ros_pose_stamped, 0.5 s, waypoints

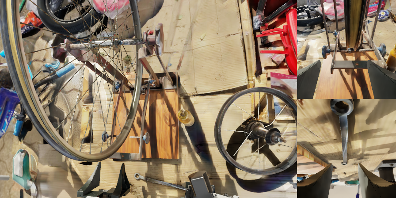R 152 -87 45, 4 34 -94, -99 10 0, 43. L 238 123 254, 99 0 13, 0 -100 -3, 78. Camera 304 -209 958, 20 29 -94, 5 -96 -28
right_pose: {position: {x: 0.1516, y: -0.0868, z: 0.0446}, orientation: {x: -0.660, y: 0.731, z: 0.115, w: 0.129}}
right_gripper: {position: 0.0429}
left_pose: {position: {x: 0.2380, y: 0.1227, z: 0.2537}, orientation: {x: -0.659, y: 0.011, z: -0.752, w: 0.009}}
left_gripper: {position: 0.0783}

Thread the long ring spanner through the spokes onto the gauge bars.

right_pose: {position: {x: 0.1498, y: -0.0845, z: 0.0263}, orientation: {x: -0.654, y: 0.735, z: 0.124, w: 0.128}}
right_gripper: {position: 0.0424}
left_pose: {position: {x: 0.2371, y: 0.1218, z: 0.2536}, orientation: {x: -0.658, y: 0.011, z: -0.753, w: 0.011}}
left_gripper: {position: 0.0780}
